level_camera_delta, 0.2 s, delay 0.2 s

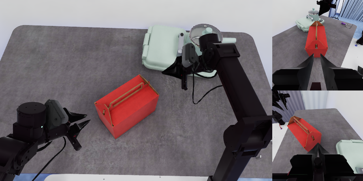R 129 628 419, -82 57 10, 12 0 99, 0. L -148 624 228, 64 57 50, 62 0 -79, 21. Camera 850, 3 88 48, 100 -3 0

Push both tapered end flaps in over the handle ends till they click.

R471513489500484500500 L507504506500500500501
